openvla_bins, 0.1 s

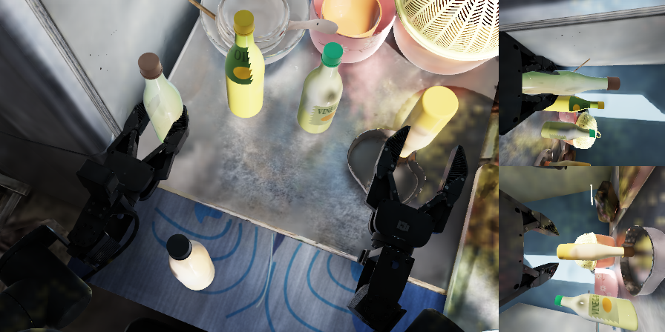R 252 -39 704, 40 -90 19, -91 -38 14, 69. L -131 -96 815, 41 -85 32, 91 39 -14, 47. Camera 850, 0 -34 -94

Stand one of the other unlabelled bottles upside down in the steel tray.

128 128 128 128 128 128 165 128 128 128 128 128 128 3
